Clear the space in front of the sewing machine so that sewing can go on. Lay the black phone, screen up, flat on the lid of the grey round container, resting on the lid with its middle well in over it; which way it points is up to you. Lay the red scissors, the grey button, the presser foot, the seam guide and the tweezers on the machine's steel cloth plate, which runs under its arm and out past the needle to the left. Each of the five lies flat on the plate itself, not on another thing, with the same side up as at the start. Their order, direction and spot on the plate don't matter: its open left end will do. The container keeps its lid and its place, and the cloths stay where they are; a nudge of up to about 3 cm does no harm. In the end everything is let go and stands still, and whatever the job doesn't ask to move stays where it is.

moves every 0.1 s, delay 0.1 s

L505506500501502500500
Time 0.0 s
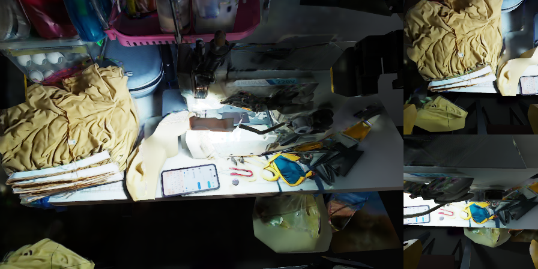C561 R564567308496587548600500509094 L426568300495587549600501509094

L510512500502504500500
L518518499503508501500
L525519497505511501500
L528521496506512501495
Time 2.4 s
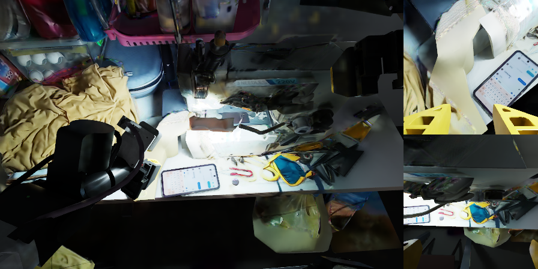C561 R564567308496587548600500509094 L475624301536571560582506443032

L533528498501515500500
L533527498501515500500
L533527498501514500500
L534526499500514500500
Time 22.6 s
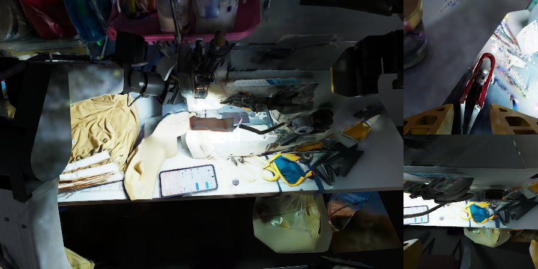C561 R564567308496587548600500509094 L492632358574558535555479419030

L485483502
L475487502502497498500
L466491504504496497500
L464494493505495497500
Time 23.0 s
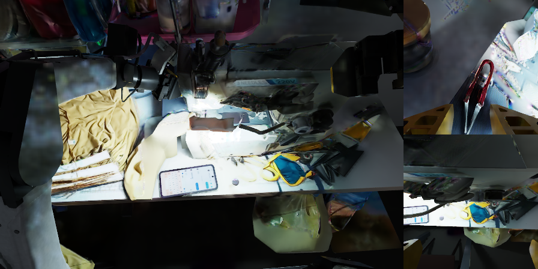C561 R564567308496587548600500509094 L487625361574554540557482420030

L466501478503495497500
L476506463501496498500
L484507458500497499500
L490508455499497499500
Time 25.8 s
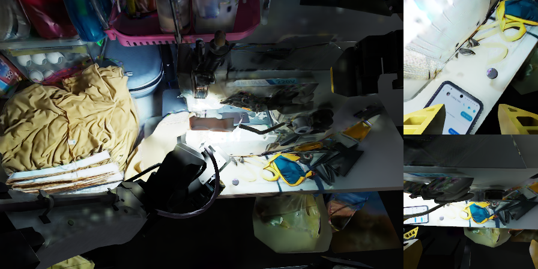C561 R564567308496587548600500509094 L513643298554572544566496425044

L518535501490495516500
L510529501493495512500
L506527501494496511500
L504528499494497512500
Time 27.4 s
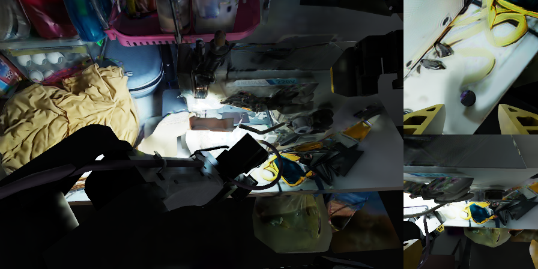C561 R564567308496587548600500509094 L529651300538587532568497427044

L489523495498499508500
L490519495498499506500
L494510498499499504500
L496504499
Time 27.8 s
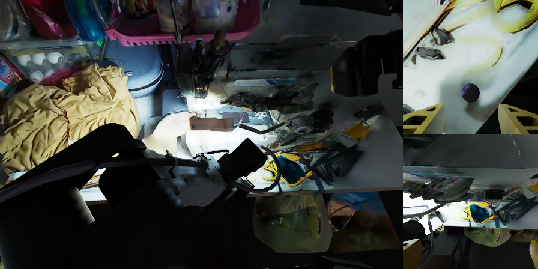C561 R564567308496587548600500509094 L527656299533589531569500428044

L498502499
hold
hold
L502506501
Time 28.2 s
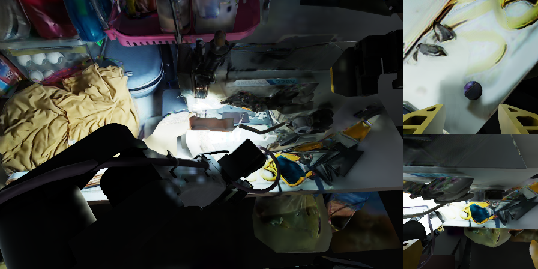C561 R564567308496587548600500509094 L526657299532590531569500428044

L505510503
L505509504
L507507505
L508504506502500497500
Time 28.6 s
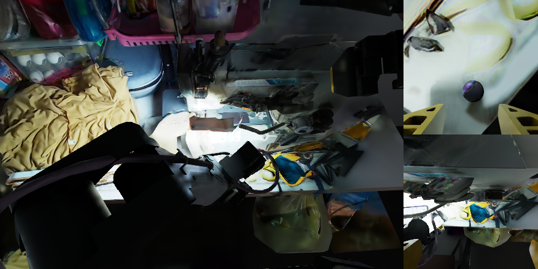C561 R564567308496587548600500509094 L526661299529591529569501428044

L508504506502500497500
L505503504
L505503504
L506503504
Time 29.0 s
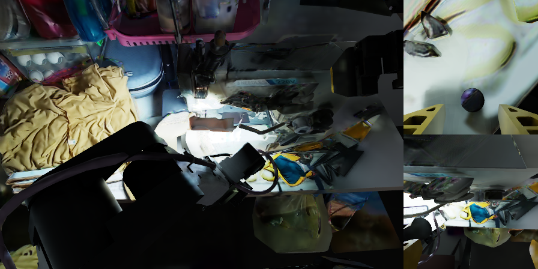C561 R564567308496587548600500509094 L527663300530591530569501428044

L506504505
L504503504
L503503502
L501503501
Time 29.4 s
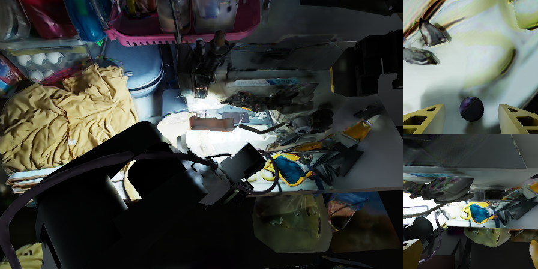C561 R564567308496587548600500509094 L528664301532590531569500428044

L501503501
L501503501
L501503501
L500503500
L499503499
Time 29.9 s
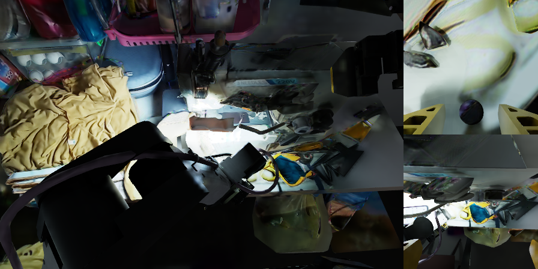C561 R564567308496587548600500509094 L529664301532589531569500428044

L499503499
L498503499
L498503499
L498503499
L498503499
L498503499
L498503499499501501495
L498503499499501501495
L498503499499500501494
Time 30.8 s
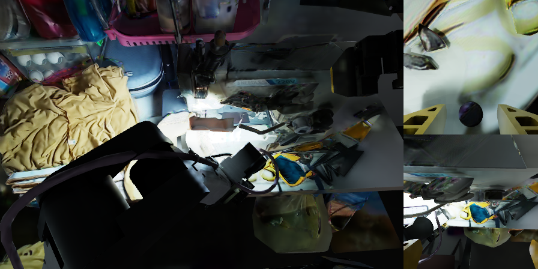C561 R564567308496587548600500509094 L529664301533589531569500428041

L497503498499500501494
L497503498499500501494
L497503498499500501494
L497503498499500501494
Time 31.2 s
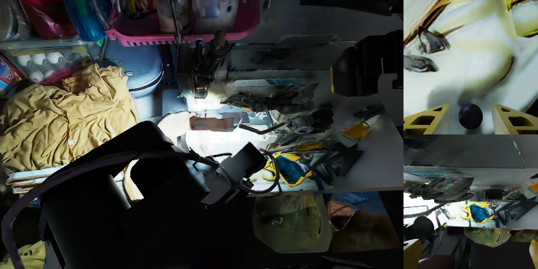C561 R564567308496587548600500509094 L529664302533589531569500428031

L496503497499500501494
L496503497499500501494
L496503497499500501494
L496503497499500502494
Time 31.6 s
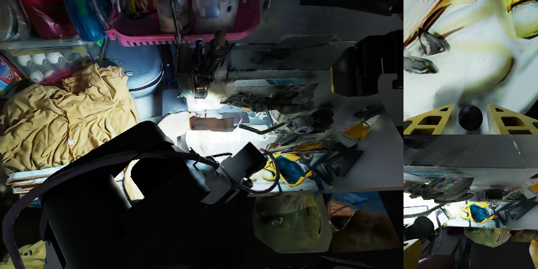C561 R564567308496587548600500509094 L530664302533589532569500428024

L496503497499500502494
L496503497499500502494
L495503497499500502494
L496503497499500501495
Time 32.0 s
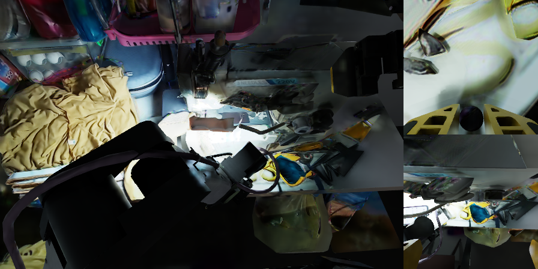C561 R564567308496587548600500509094 L530664302533589532569500428019

L496502497499500501495
L495499497499500502507
L496495497
L494489496
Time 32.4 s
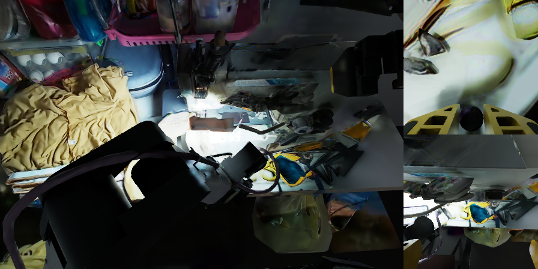C561 R564567308496587548600500509094 L530664302533589532569500428019

L492485494
L491479492
L491473491
L497474496502500497500
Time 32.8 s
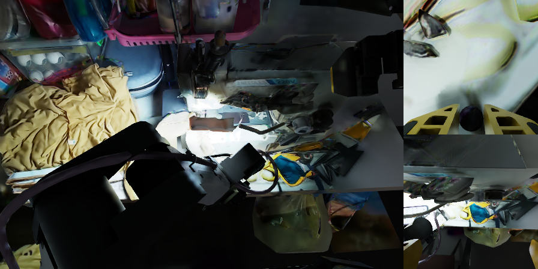C561 R564567308496587548600500509094 L526664299529591529569501428019

L504474502503500495500
L509474506504501494500
L510474506505501494500
L510474506505500494500
L510474506504500494500
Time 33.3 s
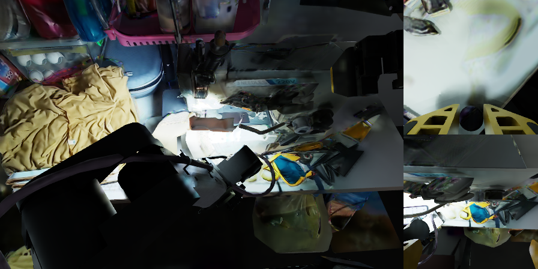C561 R564567308496587548600500509094 L523664297527592527569501428019

L510476506504500494500
L508483505503501496500
L505491503502501497500
L503497501
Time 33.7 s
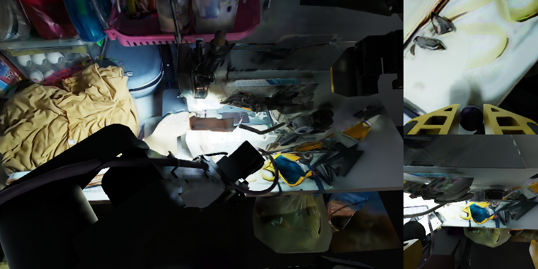C561 R564567308496587548600500509094 L525658298531590530569500428019

L502498500
L502498501
hold
hold
hold
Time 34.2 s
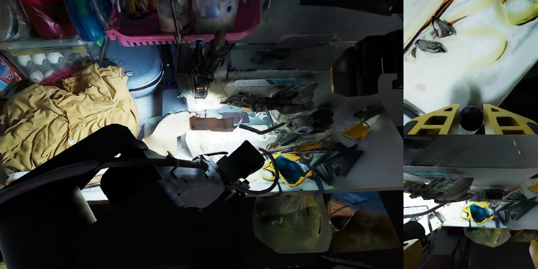C561 R564567308496587548600500509094 L526658299532590531569500428019

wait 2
L494497499501499500500
L489493498503499499500
L480487497506498497500
L474483497507497495500
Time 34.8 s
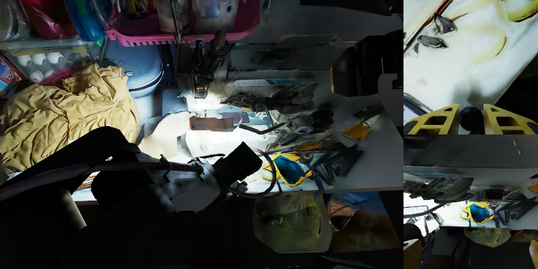C561 R564567308496587548600500509094 L524656297534589532569500428019

L462478497509495495500
L453476500511494495500
L450477505511493496500
L452481508510494497500
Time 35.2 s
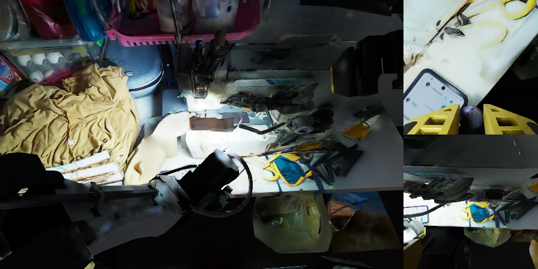C561 R564567308496587548600500509094 L513647294541581542571500430019

L457485508508496499500
L458487509507497499500
L460487511506499499500
L466489510505500499500
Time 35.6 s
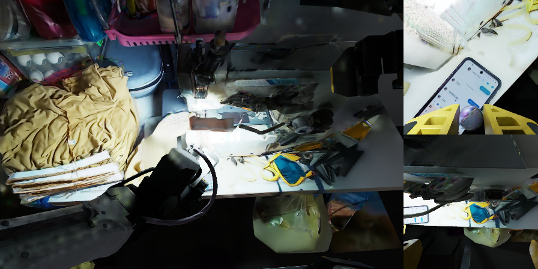C561 R564567308496587548600500509094 L499640297542574553575504434019

L468489512503501499500
L467490513502502499500
L470492512
L473492513500504501500
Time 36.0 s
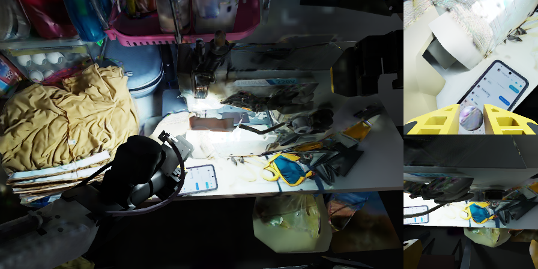C561 R564567308496587548600500509094 L487634303542569559578506437019

L474491517500504501500
L478487521501503500500
L483480530502504500500
L484477536502504500500
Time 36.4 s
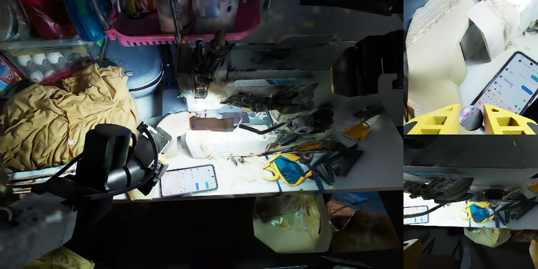C561 R564567308496587548600500509094 L477632306541571558578507437019

L488482532501503500500
L489489531499503501500
L489493532497503501500
L487493540497502502500
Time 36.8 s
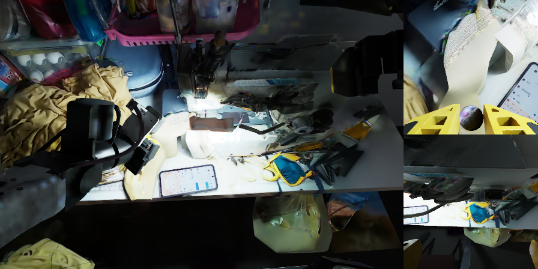C561 R564567308496587548600500509094 L472626317541571558577508436019

L488493543498501502500
L490497543497501503500
L491500543496501503500
L493503544496501503500
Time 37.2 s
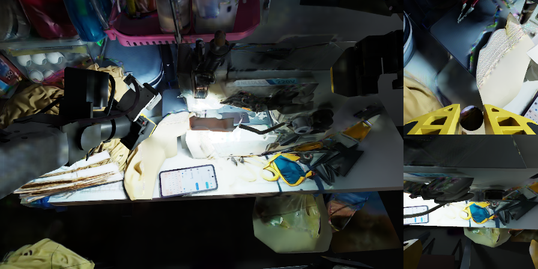C561 R564567308496587548600500509094 L469624328539573556576509436019

L494505545496501504500
L497507544496501504500
L498509544496501505500
L503512543496501507500
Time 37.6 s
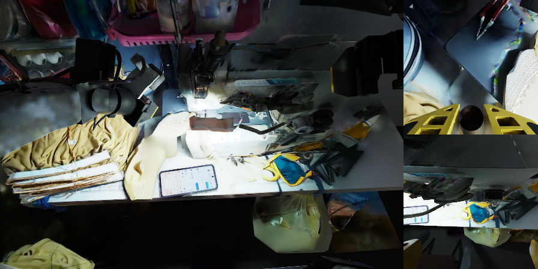C561 R564567308496587548600500509094 L470624341537577552574509434019

L507515542496501508500
L512517537496502509500
L518518531496503509500
L513515521497502507500
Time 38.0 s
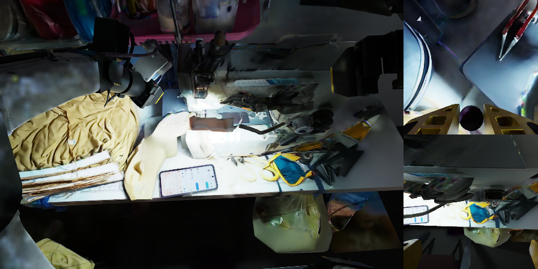C561 R564567308496587548600500509094 L472626352533581549572512432019

L511515518497501506500
L510516516497501506500
L509516515497501505500
L509519511497501504500
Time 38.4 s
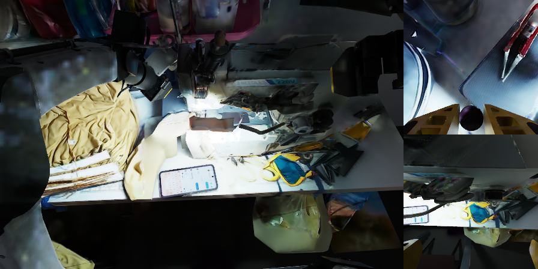C561 R564567308496587548600500509094 L477627357530583548570515430019

L507520510497500503500
L506519510497500503500
L505520509497500503500
L503520508497500502500
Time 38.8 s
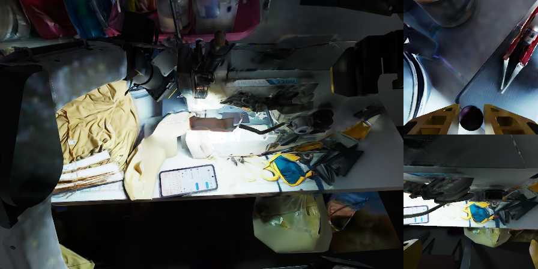C561 R564567308496587548600500509094 L479630359529584547568516429019

L502520506497499502500
L502520506498499502500
L503520507
L502519506
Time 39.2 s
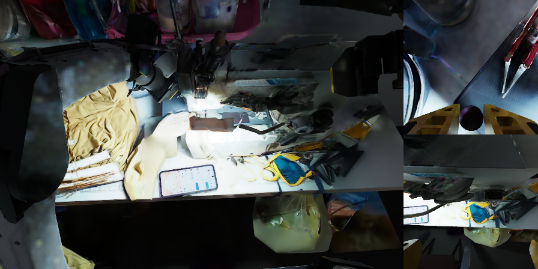C561 R564567308496587548600500509094 L480631360528584547568517429019

L501519504497499501500
L501518503497499501500
L501516504497499501500
L500517503497499501500
L501517504497499501500
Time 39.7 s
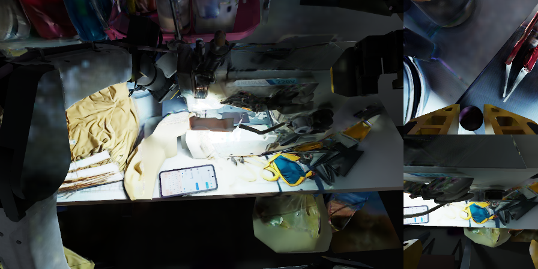C561 R564567308496587548600500509094 L480632360528584547568517429019

L501513503
L501505503
L501500502
hold
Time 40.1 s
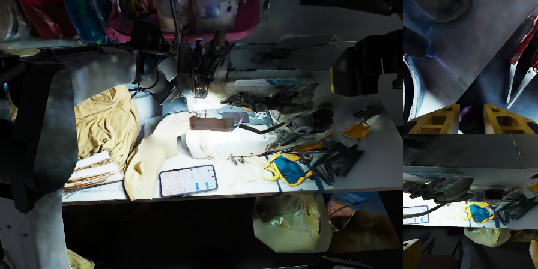C561 R564567308496587548600500509094 L480636361527585545568516429019

hold
L500499501500500500514
L500499500500500500509
hold
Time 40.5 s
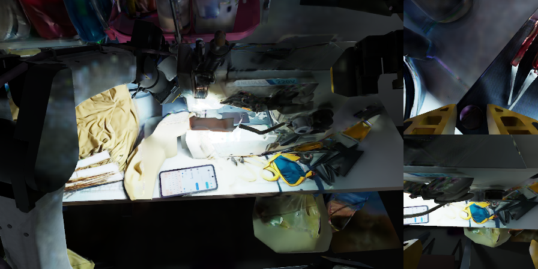C561 R564567308496587548600500509094 L480636361527585545568517429030

L499501499
hold
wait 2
L500497500
L500493501
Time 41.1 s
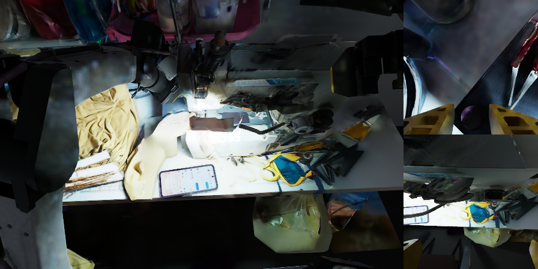C561 R564567308496587548600499509094 L480636361527585545568516429028

L500489502
L500487502
L500490501
L500491501
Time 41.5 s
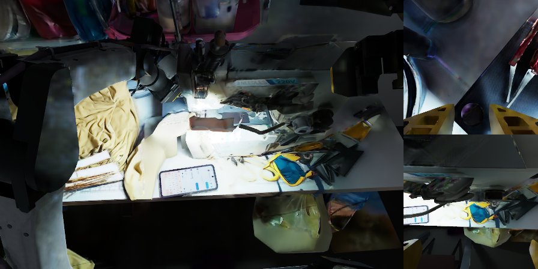C561 R564567308496587548600499509094 L480635361526586544568516428028

L500491502
L501491502
L500491502
L500491502
L500491502
L500491502
L500492502
L500493501
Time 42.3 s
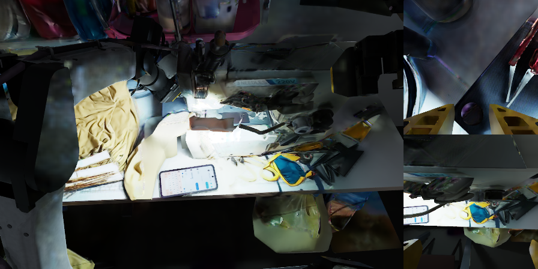C561 R564567308496587548600499509094 L480635361526586544568516428028

L500493501
L500494501
L500494501
L500494501
L500495501
L500497500
hold
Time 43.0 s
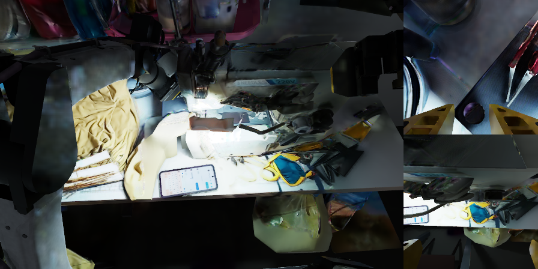C561 R564567308496587548600499509094 L480633361527585545568516429028

hold
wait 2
L499495498
L497490497
L492485493501499497500
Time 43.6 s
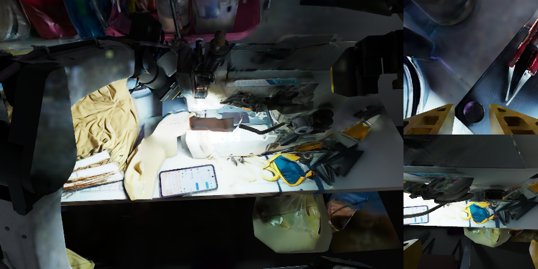C561 R564567308496587548600499509094 L480632361526586544568516429028

L487481492503498495500
L480487482504496492500
L472497474504495491500
L472507465502494490500
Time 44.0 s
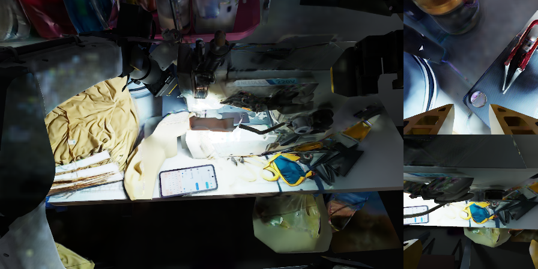C561 R564567308496587548600499509094 L476622358530579553571519432028

L476511461501494489500
L485511457502494488500
L489511456502494489500
L494512454502494489500
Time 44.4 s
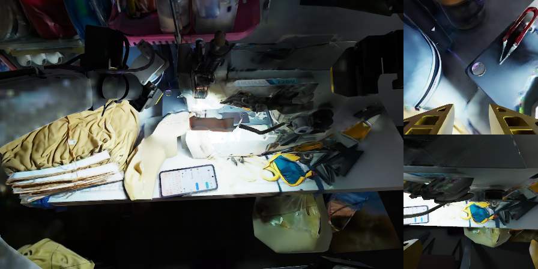C561 R564567308496587548600499509094 L470621348534572561576518437028

L496514455502494490500
L499516454501493491500
L502519454501493492500
L506520455501493492500
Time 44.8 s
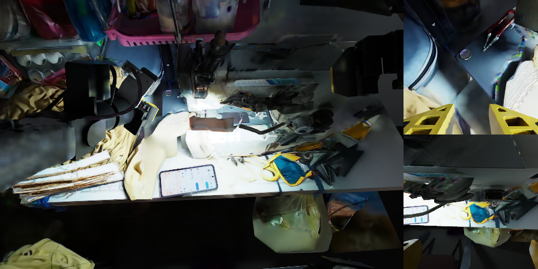C561 R564567308496587548600499509094 L469620335536561570581517443028

L510523456501493494500
L512526457500492495505
L511529459499491496505
L512531463499490496505
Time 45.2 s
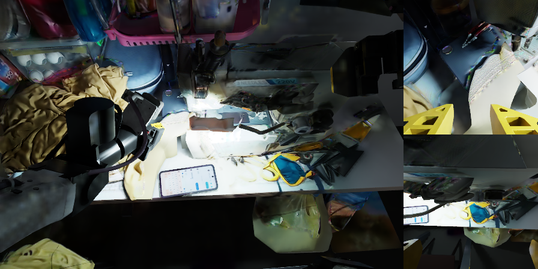C561 R564567308496587548600499509094 L475621322539551576584515447031

L512533466499488497500
L514536470498487498500
L513539474497486500500
L513544479495485502505
